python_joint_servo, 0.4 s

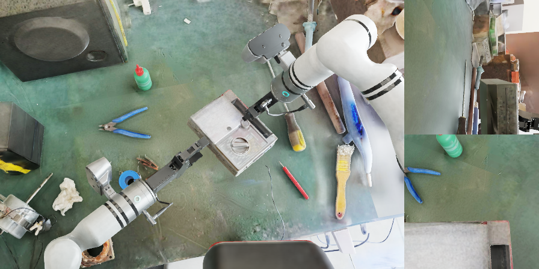R joints 70 92 -105 -57 -103 -93 180, 399 -60 115, -1 33 -94, 61 -74 -27, 1. L joints 25 -112 102 118 93 49 -200, 308 62 149, 62 -74 -26, 16 -20 97, 63. Camera 120 59 912, 28 -1 -96, -3 -100 0
right.servo_j([1.227, 1.602, -1.840, -0.998, -1.793, -1.618, 3.136])
right.gripper.move(0.001)
left.servo_j([0.431, -1.952, 1.782, 2.064, 1.625, 0.860, -3.486])
left.gripper.move(0.063)

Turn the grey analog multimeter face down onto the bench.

right.servo_j([1.223, 1.601, -1.832, -0.980, -1.781, -1.618, 3.116])
right.gripper.move(0.000)
left.servo_j([0.321, -1.971, 1.876, 2.005, 1.733, 0.740, -3.567])
left.gripper.move(0.064)
